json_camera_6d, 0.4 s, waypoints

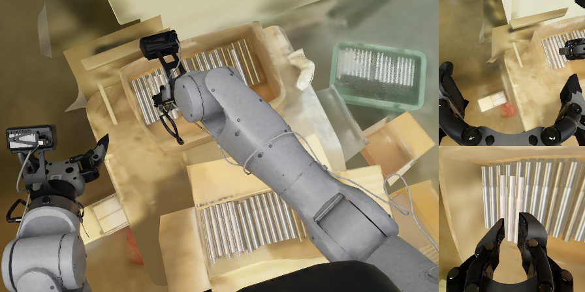R -106 -103 1128, -38 -8 92, 89 -32 34, 17. L -258 -11 941, -7 -72 69, 99 -10 -1, 121. Camera 1170, 0 -17 -99
{"right": {"position": [-0.106, -0.103, 1.128], "rotation": [-0.264, -0.946, -0.188, 0.886, -0.315, 0.341], "gripper": 0.017}, "left": {"position": [-0.258, -0.011, 0.941], "rotation": [-0.077, -0.690, -0.720, 0.995, -0.102, -0.008], "gripper": 0.121}}

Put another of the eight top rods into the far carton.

{"right": {"position": [-0.062, -0.043, 1.067], "rotation": [-0.214, -0.958, -0.190, 0.892, -0.271, 0.362], "gripper": 0.015}, "left": {"position": [-0.258, -0.011, 0.941], "rotation": [-0.077, -0.690, -0.720, 0.995, -0.102, -0.008], "gripper": 0.121}}
